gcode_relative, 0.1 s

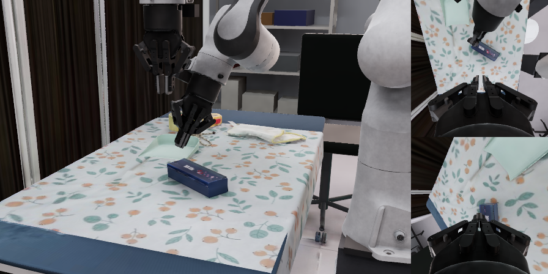R 457 125 96, 27 37 -89, -54 -71 -46, 1. L 440 239 247, -1 0 -100, -100 -1 1, 12. Camera 15 1061 406, 36 -89 -28, -93 -38 0

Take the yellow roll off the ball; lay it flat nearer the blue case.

T1 G91 G1 X5.6 Y-14.0 Z-0.4 A-0.3 B0.8 C-1.7 S0.4
